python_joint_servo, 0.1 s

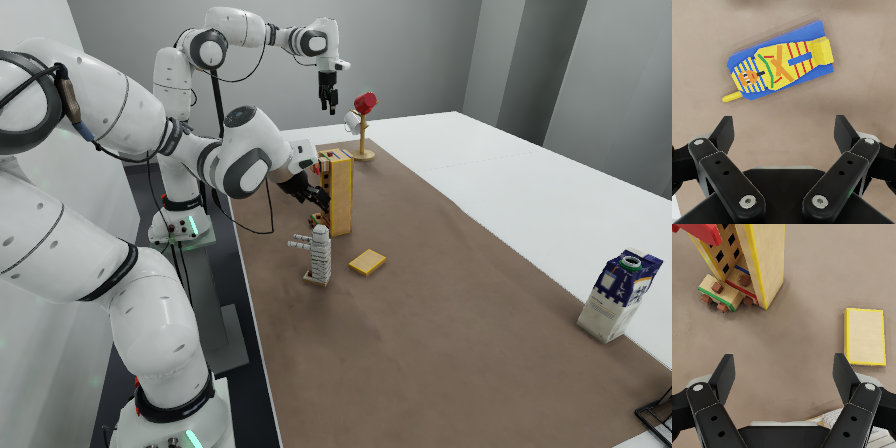R joints 13 -30 34 -159 24 166 -5, 369 -75 177, 50 31 -81, 55 -84 2, 79. L joints 7 14 5 -88 -2 103 11, 617 566 242, 0 -1 -100, 7 -100 1, 87. Camera 146 -903 647, 28 80 -53, 95 -33 0
right.servo_j([0.232, -0.529, 0.599, -2.768, 0.424, 2.902, -0.093])
right.gripper.move(0.079)
left.servo_j([0.115, 0.241, 0.084, -1.540, -0.034, 1.789, 0.187])
left.gripper.move(0.087)

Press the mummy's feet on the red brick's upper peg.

right.servo_j([0.135, -0.649, 0.730, -2.775, 0.233, 2.809, -0.096])
right.gripper.move(0.080)
left.servo_j([0.120, 0.259, 0.085, -1.521, -0.024, 1.780, 0.197])
